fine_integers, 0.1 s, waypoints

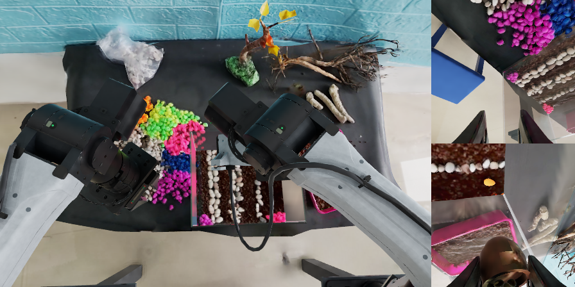R 298 -90 175, 21 -26 -94, 98 5 20, 36. L 227 153 174, -18 -22 -96, 79 -61 -1, 26. Camera 174 37 729, 24 -2 -97, -3 -100 1
29778,-8995,17512,19624,20018,-572,3555,22656,15304,17414,26903,13244,-3944,2589

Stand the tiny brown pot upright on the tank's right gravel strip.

27779,-9054,16507,20125,19539,-294,3190,22703,15274,17409,26870,13090,-3812,2504
